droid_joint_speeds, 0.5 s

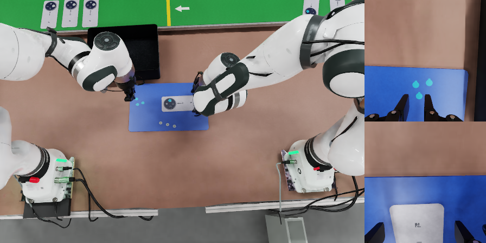R joints 48 22 14 -141 44 178 108, 256 -75 22, -1 28 -96, -100 0 0, 90. L joints -82 2 30 -149 -2 152 -142, 271 183 93, -1 -1 -100, 100 2 -1, 23. Camera -158 -8 1029, 31 -1 -95, -4 -100 0

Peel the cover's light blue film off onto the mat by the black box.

[-0.02, 0.02, 0.02, 0.01, 0.01, 0.01, -0.02, 0.00, -0.03, 0.26, -0.12, 0.28, -0.20, -0.04, 0.01, 0.75]
